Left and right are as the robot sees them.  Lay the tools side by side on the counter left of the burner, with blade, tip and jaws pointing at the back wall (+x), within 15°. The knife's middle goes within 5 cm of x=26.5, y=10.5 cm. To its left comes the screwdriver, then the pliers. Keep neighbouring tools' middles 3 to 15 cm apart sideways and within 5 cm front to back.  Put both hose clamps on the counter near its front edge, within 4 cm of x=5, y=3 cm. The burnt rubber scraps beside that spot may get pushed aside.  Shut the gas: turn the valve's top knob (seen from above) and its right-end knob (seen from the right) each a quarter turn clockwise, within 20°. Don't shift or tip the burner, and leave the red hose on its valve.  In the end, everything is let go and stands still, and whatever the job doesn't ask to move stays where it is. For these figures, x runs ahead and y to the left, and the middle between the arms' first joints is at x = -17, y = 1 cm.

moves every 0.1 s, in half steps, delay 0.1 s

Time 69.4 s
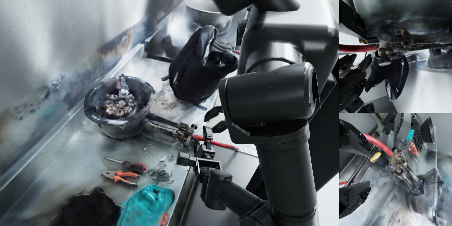C545 R549700423421555475477511597066e597599483 L542694412496514599524404514083e567625291

L500500500
hold
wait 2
L503498503
L507496505
L508496509
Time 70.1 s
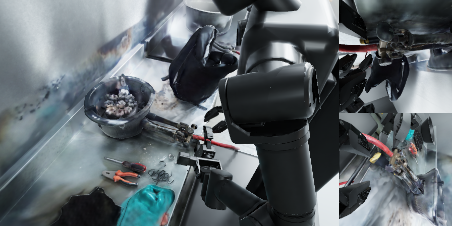C545 R549700423421555475477511597066e597599483 L542694412496514599524404515083e567625291

L510496512
L508498509
L508500509
L509500511e489504499
L509500511e486504499
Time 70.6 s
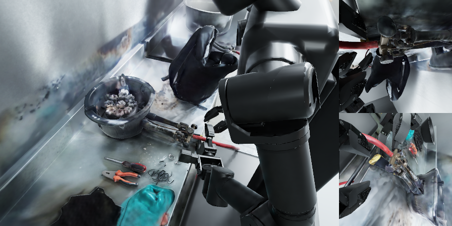C545 R549700423421555475477511597066e597599483 L544693415496514599524404515083e568626292

L506500511
L505502512
L505502512
L506500513
L504500515
